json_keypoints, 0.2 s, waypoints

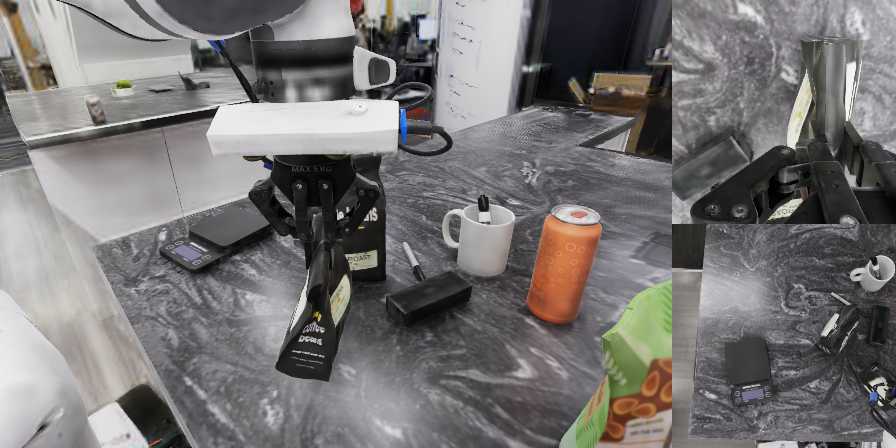R 292 -105 162, 0 0 -100, -60 80 0, 16. Camera 32 -371 394, 65 60 -46, 66 -75 -4
{"arm": {"points": [292.0, -105.1, 282.0, 303.0, -119.2, 162.0, 281.1, -90.2, 162.0]}}

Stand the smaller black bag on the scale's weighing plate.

{"arm": {"points": [292.2, -103.7, 281.5, 299.0, -111.5, 161.5, 286.9, -95.3, 161.5]}}
